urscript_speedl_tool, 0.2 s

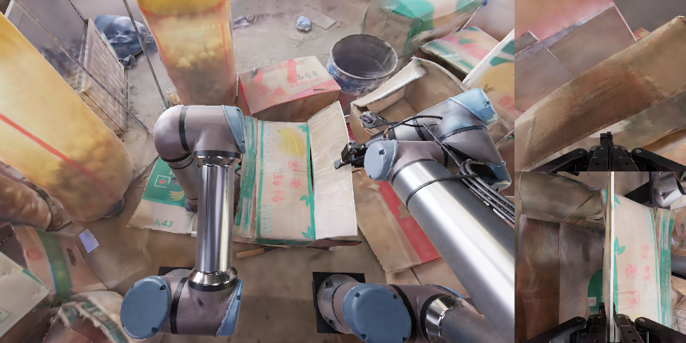R 238 565 285, -57 82 3, -82 -58 6, 5. L 62 779 459, 65 23 73, 47 -87 -15, 0. Camera 945, -1 91 42, 100 1 0

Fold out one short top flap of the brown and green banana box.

speedl(in_tool([0.000, 0.000, 0.000, 0.00, 0.00, 0.00]), a=5) # right
rq_move(255) # right
speedl(in_tool([0.031, -0.022, -0.016, 0.00, 0.00, 0.00]), a=5) # left
rq_move(255) # left
